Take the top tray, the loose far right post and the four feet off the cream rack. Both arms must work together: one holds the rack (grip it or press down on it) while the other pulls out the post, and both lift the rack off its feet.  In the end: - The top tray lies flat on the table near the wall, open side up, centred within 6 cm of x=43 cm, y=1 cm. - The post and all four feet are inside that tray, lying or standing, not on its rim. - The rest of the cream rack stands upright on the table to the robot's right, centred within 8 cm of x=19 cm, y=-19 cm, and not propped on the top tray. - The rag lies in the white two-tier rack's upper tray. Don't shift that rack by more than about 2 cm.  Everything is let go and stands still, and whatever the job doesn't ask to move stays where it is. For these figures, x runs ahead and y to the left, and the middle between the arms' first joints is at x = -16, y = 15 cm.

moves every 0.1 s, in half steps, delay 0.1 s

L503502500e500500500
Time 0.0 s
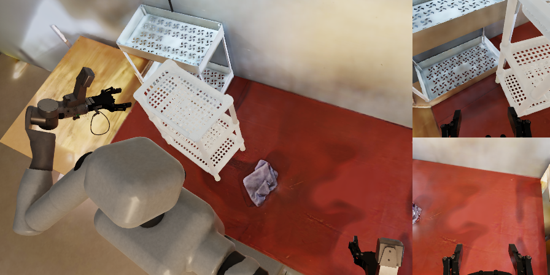C562 R555747283518559578597502476070e476737197 L376745415568557547556501417071e319730305

L507510500502506496500e500500500
L515520496501512492500e500500503
L520534493500516487500e500500503
L524542489501520484500e498500504
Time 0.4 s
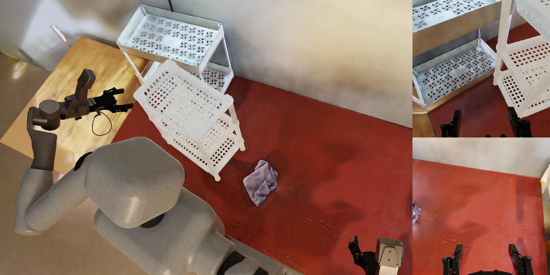C562 R555747283518559578597502476070e476737197 L378747415573553544551501414071e319730306

L525552484503522483500e498500504
L525558477504522482500e498500504
L523562468501522482500e498500504
L521566462501520482500e499500506
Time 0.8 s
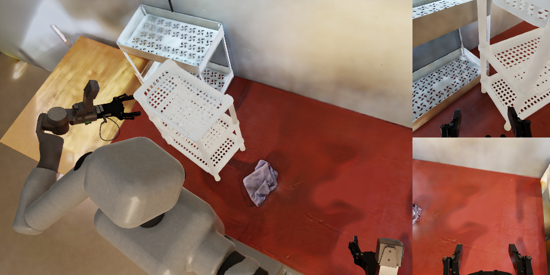C562 R555747283518559578597502476070e476737197 L384756411585542533536500407071e319730306

L519566459503518483500e498500504
L515564454502518486500e498500504
L511558454503516488500e498500504
L509548458502512489500e500500503
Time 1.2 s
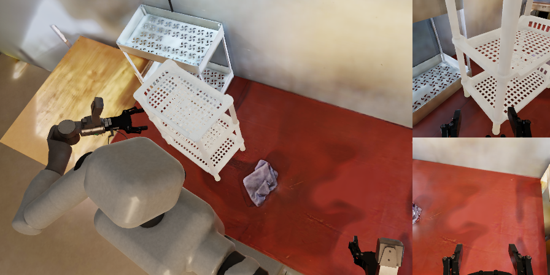C562 R555747283518559578597502476070e476737197 L387768403593530522523500403071e319730307

L505538466500508493500e498500501
L503522478500504497500e498498501
L501510492e498498501
L500504497
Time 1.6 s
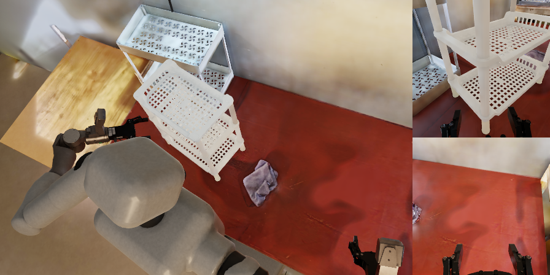C562 R555747283518559578597502476070e476737197 L389774397595526518518500402071e318730307

hold
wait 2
R498500507503500500500e501504502
R495496526508498504500e510512507
R486490555517494510500e522524516
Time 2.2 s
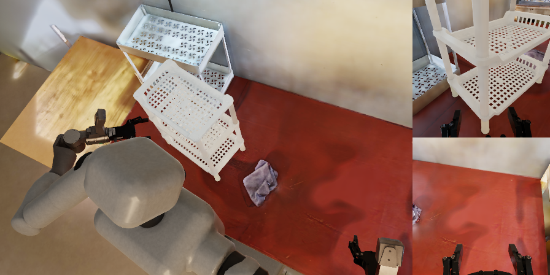C562 R555747284518558579597503476070e477738197 L389775397595526518518500402071e318730307

R479484583525490514500e533536525
R471476601529488519500e542544533
R460466617531484522500e552548544
R447456626532478523500e560548550
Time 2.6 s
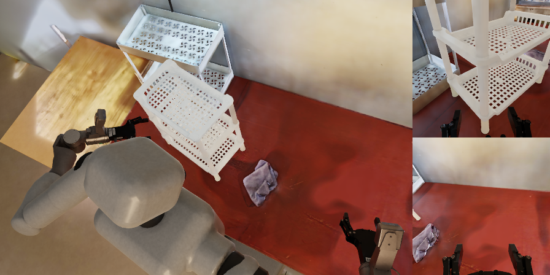C562 R550743301506545589597518484070e483744203 L389775397595526518518500402071e318730307

R432448630531472525500e566546558
R418442628525468524500e572540566
R405438620519464523500e575534571
R393438607514462519500e578524574
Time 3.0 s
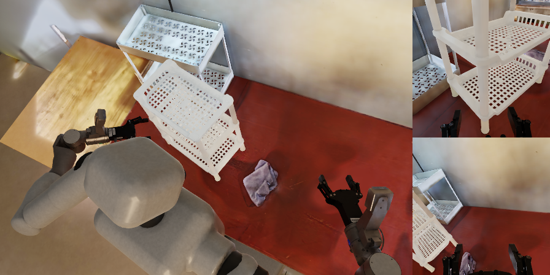C562 R535733327481526595592537508070e496752214 L389775397595526518518500402071e318730307

R383444591506460515500e576512573
R378452573500458510500e578502572
R379462555496458505500e574492570
R387472536493460500500e568486564
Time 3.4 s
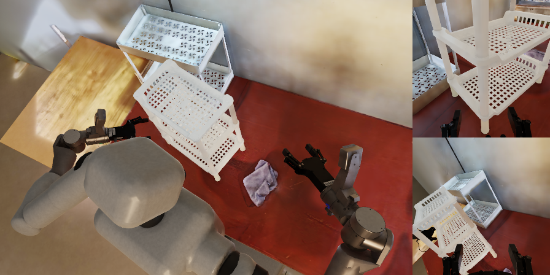C562 R512724344453520586581548533070e511754228 L389775397595526518518500402071e318730307

R399484522488464497500e563480558
R414494511487468492500e554476550
R430504502486474491500e540482547
R448506496487480492500e525496547
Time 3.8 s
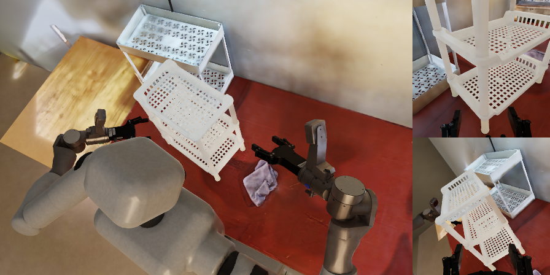C562 R492721348434527570572550548070e524749237 L389775397595526518518500402071e318730307

R464508495491486492500e506510545
R480506497495492494500e492528543
R492502499e481538539
Re476544538
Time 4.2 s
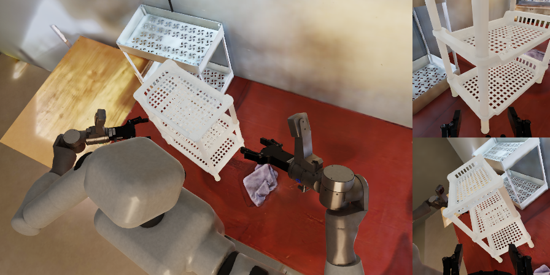C562 R485722347429534562570550552070e530743239 L389775397595526518518500402071e318730307

Re475546536
Re473546535
Re473546535
R498498504e501502504
R492490516502500503500e501508519
R481480531508498504500e503514540
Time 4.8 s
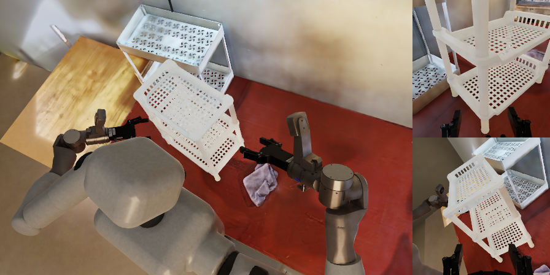C562 R485722348429534562570550552070e531743241 L389775397595526518518500402071e318730307

R466468548511496504500e505516564
R450456560512492503500e509512586
R429448565516490501500e510504604
R410444567515488496500e508492618
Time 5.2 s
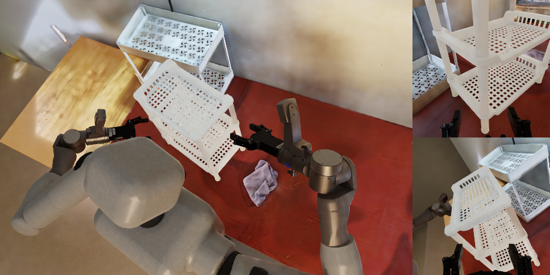C562 R477716358427528562567548557070e532744254 L389775397595526518518500402071e318730307

R389446562513484490500e509474633
R373450557511480484500e506454640
R362462545508480477500e501436639
R359478535507482470500e493420632
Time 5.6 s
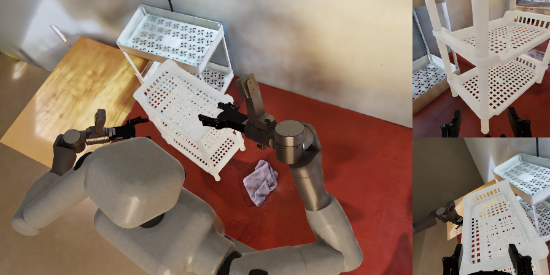C562 R455708371423530557564539566070e533739279 L389775397595526518518500402071e318730307

R363494524508484464500e486408620
R379512515507486460500e480400604
R397526509508490457500e475400588
R420534507507494460500e472406570
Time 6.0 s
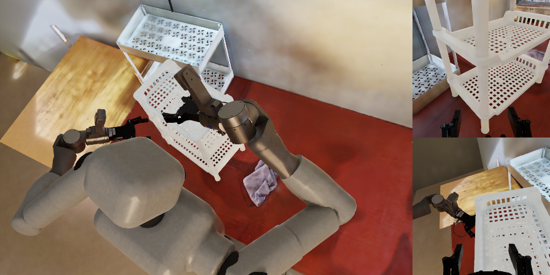C562 R430709376428547551565519573070e530722301 L389775397595526518518500402071e318730307

R441536504505496464500e472420553
R464530505506498471500e477440537
R480516503505500484500e485464521
R491506502502500493500e493484508
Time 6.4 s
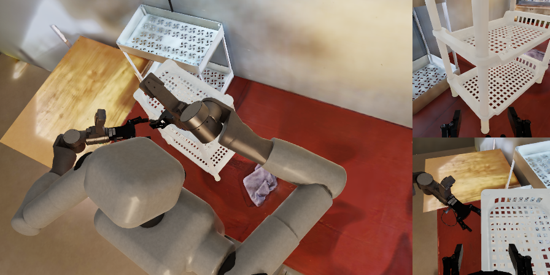C562 R420715377440561552566501575070e526708311 L389775397595526518518500402071e318730307

R496500501
hold
hold
hold
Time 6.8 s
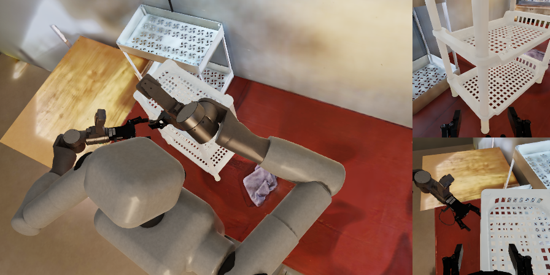C562 R419716377441561552566499575070e525706312 L389775397595526518518500402071e318730307

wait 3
R500510500500500500493 L511504502500500500493
R503520500500500500493 L524506505500500500493
R502526499498500501487e516482485 L529504506499502498487e488486524
R503526500498500501487e520470483 L531504505499502498487e485482526
R510526503500502497487 L530508500498502501487
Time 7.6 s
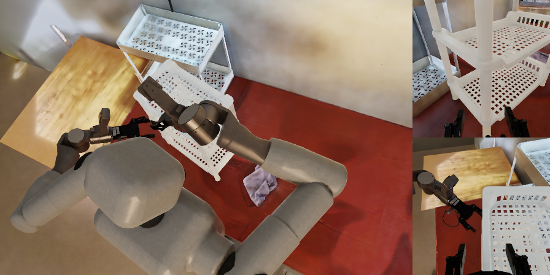C562 R419719377440561552566500575059e526705311 L393776398595526518519500402059e317730310

R507526502502502499487 L531508502500502500487
R503526500500500500487 L531506505502502499487
R502524499498500501487e510486490 L528504504500502500487
R500514500498500501487e508480491 L517500503500500500487e496496511
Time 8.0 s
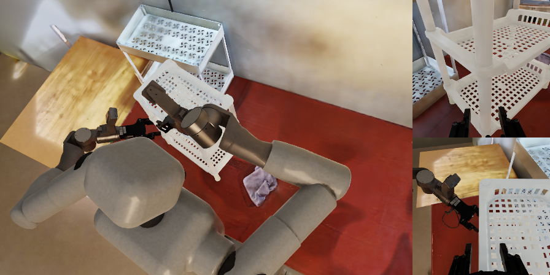C562 R420724378441561553566499575040e528705309 L398778399595526517518500402040e317730312

R504506499499500498487 L507498502500500500487
R502500499500500500487 L502500499499502498487
R500500500500500500487 L502500499499500498487
R500500500500500500487 L500500500500500500487
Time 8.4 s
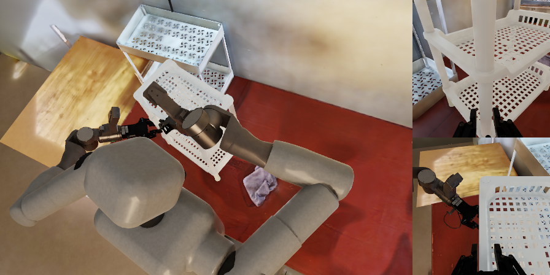C562 R420725378441562552566500575023e529702309 L399778399595526517518500402022e316729314

R500500500500500500488 L500498500500500500488
R500490500500500500489 L500498500500500500490
R500482500500500500493 L500498500500500500493
R500476500501500502493 L498498501500500500493
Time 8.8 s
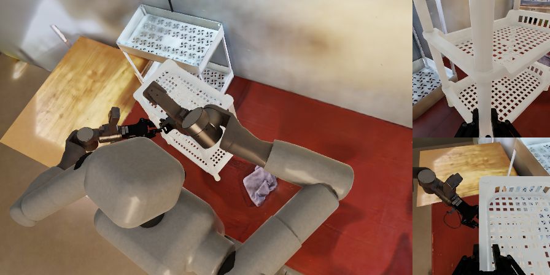C562 R420725378441562552566500575020e529701309 L400778399595526517518500402017e316729314

R500478500501500502493e502470496 L500498503
R500480500e502466496 L500500503
R501482502 L500498503
R501484502 L501498502
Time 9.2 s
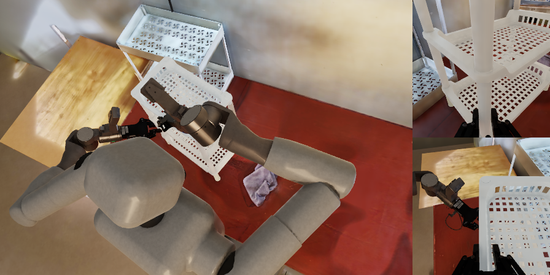C562 R420721378441561552566500575020e529697308 L400778399595526517518500402017e316729314

R501484502 L500498500
R501484502
R500486500e500474497
R497488500e501472494
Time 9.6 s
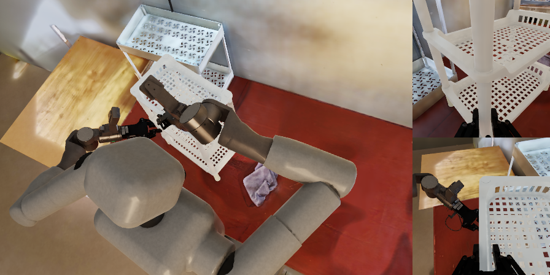C562 R420718378441561552566500575020e529695308 L400778399595526517518500402017e316729314

R502490503
R502490503
R501492502
R500492500
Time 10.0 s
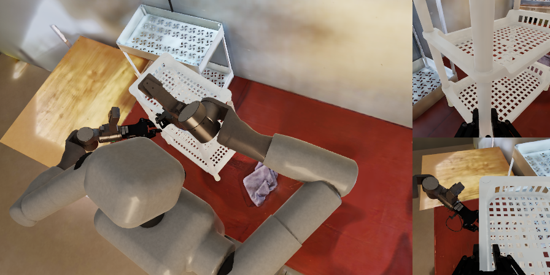C562 R420717378441561552566500575020e529691308 L400778399595526517518500402017e316729314

R500492500
R500490500e499482496
R500490500e501480494
R504492502
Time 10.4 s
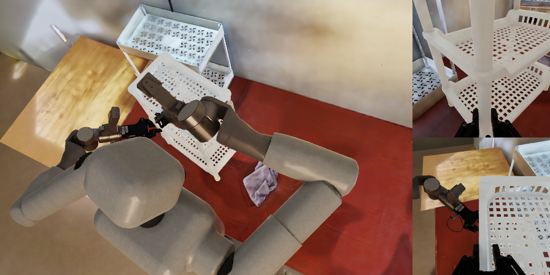C562 R420715378441561552566500575020e529690307 L399777399595526517518500402017e316729314

R502492503
R501492502
R500492500
R500492500
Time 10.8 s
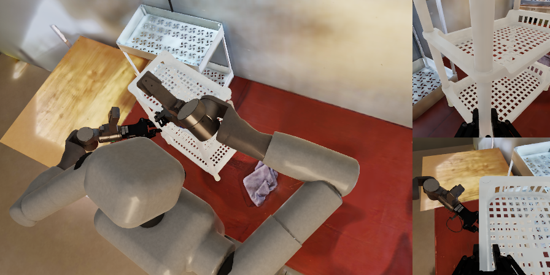C562 R420714378441561552566500575020e529688307 L400777399595526517518500402017e316729314

R500492500
R500494500
hold
hold
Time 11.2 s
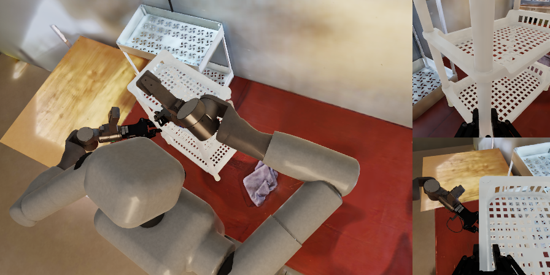C562 R420713378441561552566500575020e529688307 L400777399595526517518500402017e316729314

hold
R502496503e502500499
R511492512502502503490e507502492
R524484522506502508490e515506484
R539480533510504510490e524510475
R554478540511504512490e528514467
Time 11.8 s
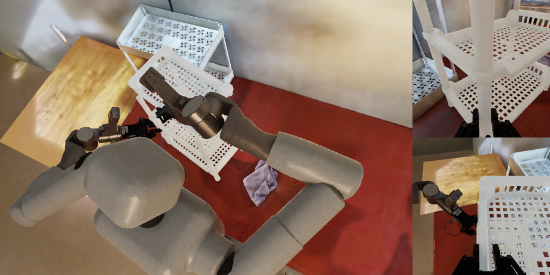C562 R423711381439558554566499575020e531688305 L400777399595526517518500402017e316729314

R567476543513502510490e533518461
R582478544516504508490e534520452
R593482538516502505490e535520447
R604492530517500503490e535522439
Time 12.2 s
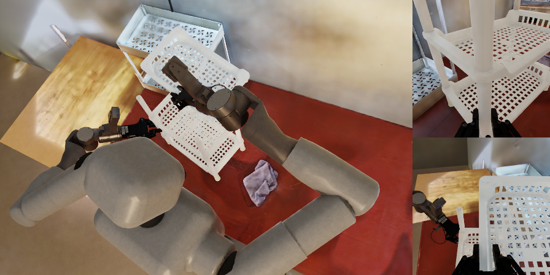C562 R436706389436547560567495575020e537692296 L400777399595526517518500402017e316729314

R617502523516500498490e536522434
R624518510511498492490e530522430
R628532498510496487490e526522428
R631546485507496482490e524522425
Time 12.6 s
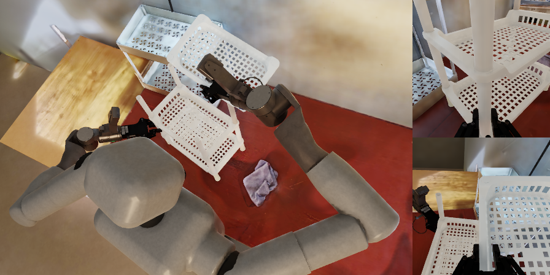C562 R459706391435543563563484576020e544696283 L400777399595526517518500402017e316729314

R632562470500496480490e520520426
R629570459496496478490e514518428
R626578452492498476490e509516431
R617578443488498477490e505514436
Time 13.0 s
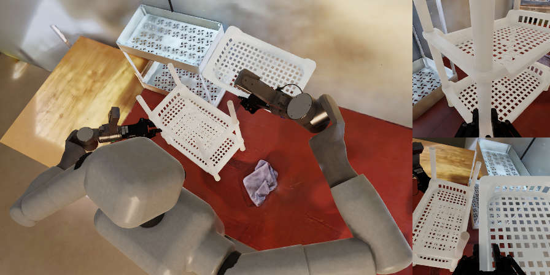C562 R484719384440553560556474579020e547699269 L400777399595526517518500402017e316729314

R606574439486498478490e503510443
R593566441486498481490e502508452
R575556447485498484490e499506461
R556542458489500488490e499506471
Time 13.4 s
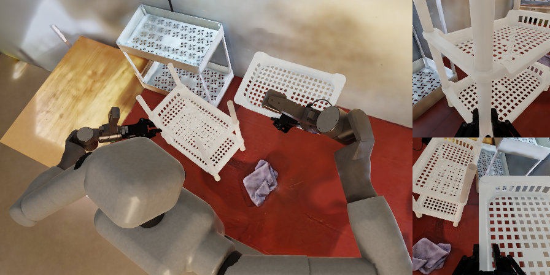C562 R505733372449568553550473583020e548701258 L400777399595526517518500402017e316729314

R534526475495500494490e499504481
R513510490e498502491
R502504496
hold
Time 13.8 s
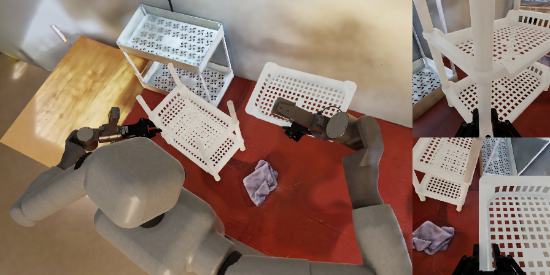C562 R511738368452572550548474584020e548702255 L400777399595526517518500402017e316729314

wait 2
R501506502498500501490e501502504
R506520511498500507490e501506514
R511542522495500514490e500512527
R517566530491500519490e500518537
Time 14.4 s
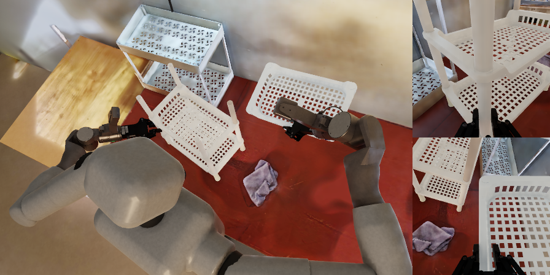C562 R512740369449570550549476584020e548703256 L400777399595526517518500402017e316729314

R522586536490502520490e498524548
R526604535490502520490e496530552
R527618533490504520490e492536556
R529628526489506518490e489542556
